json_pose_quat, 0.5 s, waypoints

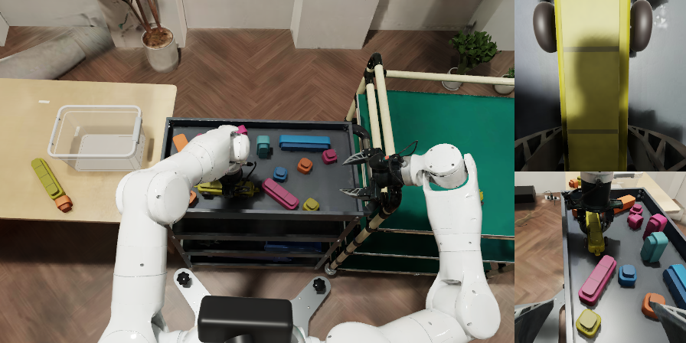R 461 -253 300, 15 78 -61, 99 -15 4, 75. L 500 73 113, 1 1 -100, 100 -2 1, 42. Camera 8 -3 1199, 45 0 -89, 4 -100 3
{"right": {"position": [0.461, -0.253, 0.300], "rotation": [0.275, -0.675, -0.590, -0.347], "gripper": 0.075}, "left": {"position": [0.500, 0.073, 0.113], "rotation": [0.001, 0.715, 0.699, 0.006], "gripper": 0.042}}

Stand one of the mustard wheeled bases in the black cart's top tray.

{"left": {"position": [0.500, 0.070, 0.098], "rotation": [0.001, 0.714, 0.700, 0.006], "gripper": 0.000}}
